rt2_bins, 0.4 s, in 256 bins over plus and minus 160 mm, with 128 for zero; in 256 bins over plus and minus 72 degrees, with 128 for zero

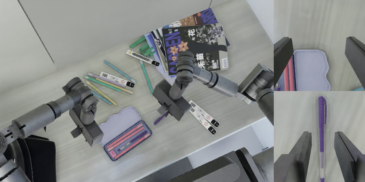R 353 -100 70, -8 20 -98, 95 32 -1, 22. L 386 234 143, -4 23 -97, 98 20 1, 47. Camera 55 158 1535, 28 -12 -95, -40 -91 0

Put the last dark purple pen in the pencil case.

0 132 114 128 126 127 129 184 128 128 128 128 128 128 104
